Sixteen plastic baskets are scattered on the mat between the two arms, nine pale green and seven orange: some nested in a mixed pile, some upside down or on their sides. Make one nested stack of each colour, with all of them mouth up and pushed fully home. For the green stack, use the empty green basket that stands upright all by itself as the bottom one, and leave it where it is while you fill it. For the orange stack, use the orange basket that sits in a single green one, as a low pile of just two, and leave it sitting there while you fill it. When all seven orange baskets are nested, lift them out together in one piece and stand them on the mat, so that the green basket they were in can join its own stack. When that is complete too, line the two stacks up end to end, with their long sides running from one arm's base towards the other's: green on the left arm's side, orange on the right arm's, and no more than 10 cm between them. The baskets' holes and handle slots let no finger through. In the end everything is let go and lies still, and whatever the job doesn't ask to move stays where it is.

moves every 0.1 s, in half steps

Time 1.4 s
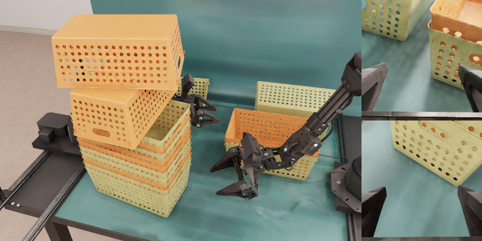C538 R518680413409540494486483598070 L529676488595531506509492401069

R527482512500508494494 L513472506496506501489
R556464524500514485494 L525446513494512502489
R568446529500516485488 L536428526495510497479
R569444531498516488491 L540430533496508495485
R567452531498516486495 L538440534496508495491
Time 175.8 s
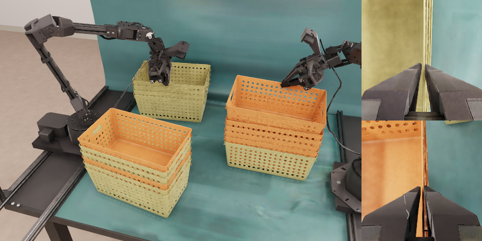C538 R576640477422560519531509595002 L483662517523597510481515403001

R493544490488498502499
R493540492488498502499
R493540490488498502499
R493540490490498501499
R493538490490498501499
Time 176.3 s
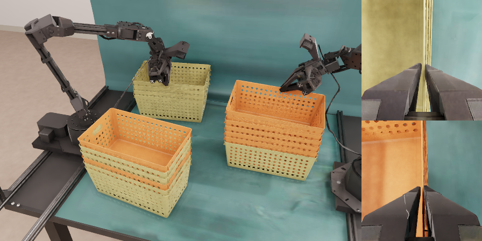C538 R576645477422560519531510595002 L483662517523597510481515403001

R494534489490498501499
R494530489490498501499
R494526487490498501499
R494524489490498501499
R494524489489498499499
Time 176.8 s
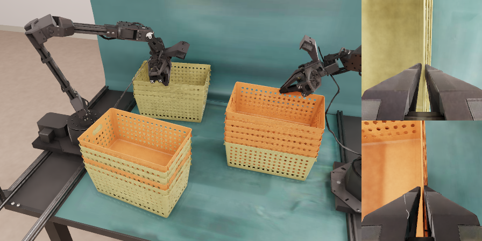C538 R576646477422560519532510594002 L483662517523597510481515403001

R494524487489496499499
R494516489492498501499
R495510491494498502499
R496506493
R499502496
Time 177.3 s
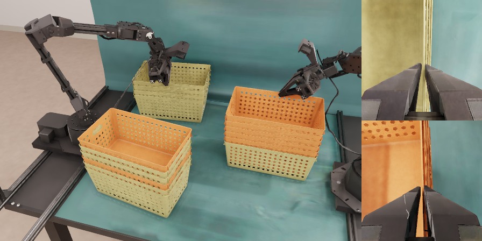C538 R575648476422560517531514594002 L483662517523597510481515403001

hold
hold
hold
hold
R500502500500500500526
R499500498500500500526
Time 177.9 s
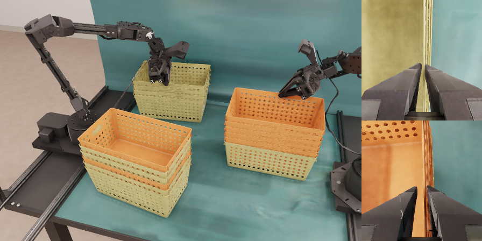C538 R575648475422560516530514594016 L483662517523597510481515403001

R501500502500500500518
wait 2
R501498504
R501498504
R501466504
R503430501
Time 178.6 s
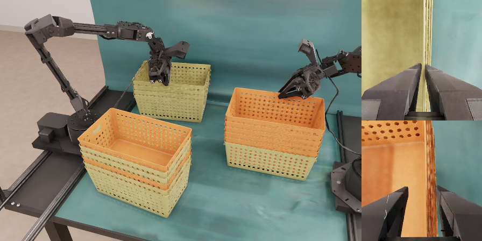C538 R575646475422560515530516594026 L483662517523597510481515403001

R480400498
R460386494503500497500
R436410489503500497506
R424438484505498496506
R420458486
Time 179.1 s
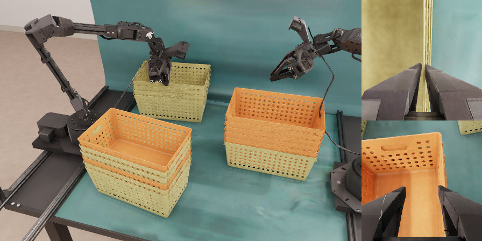C538 R564630473423562514531516594031 L483662517523597510481515403001

R444472495503500497500
R443476493
R435480493
R419478488502500499500
R438482490
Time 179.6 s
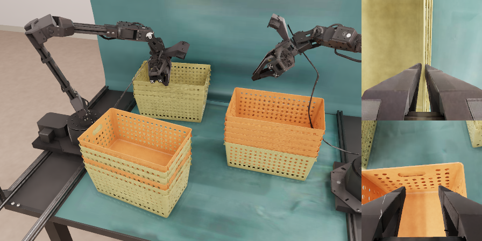C538 R550628470425565513531517594031 L483662517523597510481515403001

R439482492504500501506
R434482492504504501506
R420482486
R438484488
R440482490506500500500
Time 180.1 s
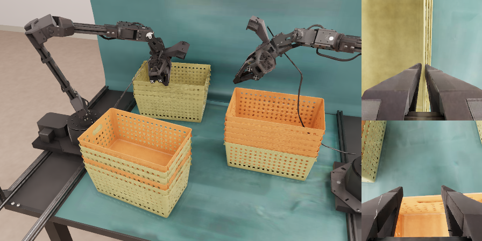C538 R536628467426566513532516593036 L483662517523597510481515403001

R432482490
R419480482505502503500
R438482484506500504500
R439482486506502504505
R431482486506504504505
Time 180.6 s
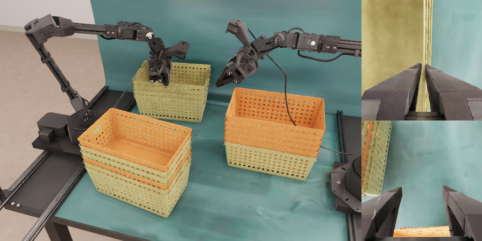C538 R523628464428567515534516593039 L483662517523597510481515403001

R418480480506502504500
R438482482508500504500
R441480485506502504500
R432478484506504506500
R421478477506502506500
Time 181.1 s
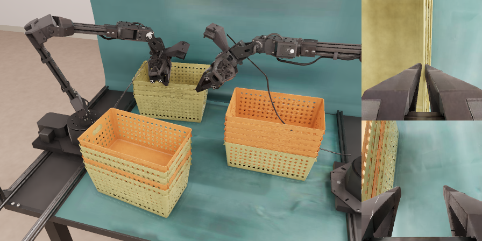C538 R508630460429568517536515592041 L483662517523597510481515403001

R439476480506500506500
R441476481506502506500
R435480481506504506500
R423480474507504508500
R442474476507500508500
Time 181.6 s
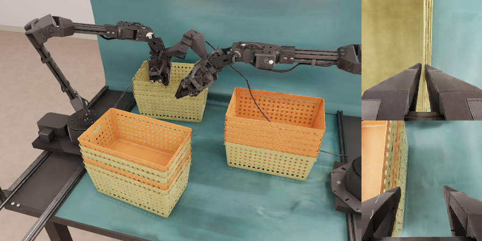C538 R494632455429568519538514592041 L483662517523597510481515403001

R442476476507502508500
R439474480507504508500
R438478476507504508500
R444474476507502508500
R467466483507502508500
